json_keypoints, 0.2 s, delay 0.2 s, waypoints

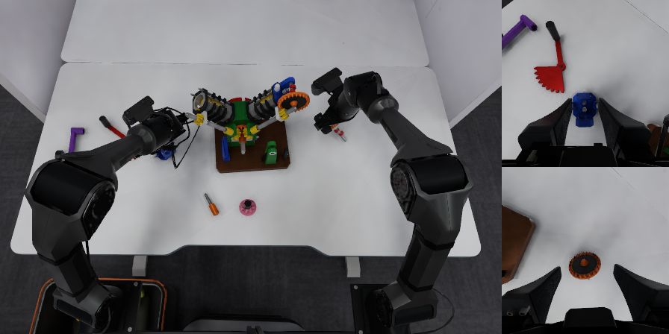R 476 -237 77, 27 -2 -96, 53 -83 17, 93. L 411 243 61, 34 33 -88, 70 -72 0, 45. Camera -1 3 849, 39 -1 -92, 1 -100 2
{"right": {"points": [443.7, -234.6, 192.2, 445.8, -190.6, 67.1, 506.0, -284.1, 86.1]}, "left": {"points": [370.4, 204.1, 167.0, 433.5, 219.9, 61.0, 388.2, 266.5, 60.9]}}

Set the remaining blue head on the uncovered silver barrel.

{"right": {"points": [441.6, -227.3, 181.8, 436.4, -193.2, 53.6, 507.4, -278.2, 78.3]}, "left": {"points": [369.9, 204.5, 167.4, 432.6, 220.3, 61.3, 388.3, 266.8, 61.5]}}
